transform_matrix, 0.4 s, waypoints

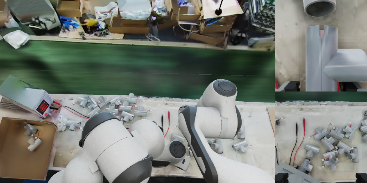R 329 -235 306, -3 -1 -100, -3 -100 1, 78. L 198 -133 19, -1 0 -100, -48 -88 0, 50. Camera 57 17 1114, 44 2 -90, 3 -100 -1
right matrix: 0.999 -0.029 -0.027 0.329 -0.029 -1.000 -0.006 -0.235 -0.027 0.007 -1.000 0.306; gripper: 0.078
left matrix: 0.877 -0.480 -0.008 0.198 -0.480 -0.877 0.003 -0.133 -0.009 0.001 -1.000 0.019; gripper: 0.050

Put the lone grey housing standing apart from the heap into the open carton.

left matrix: 0.877 -0.480 -0.008 0.198 -0.480 -0.877 0.003 -0.133 -0.008 0.001 -1.000 0.019; gripper: 0.030
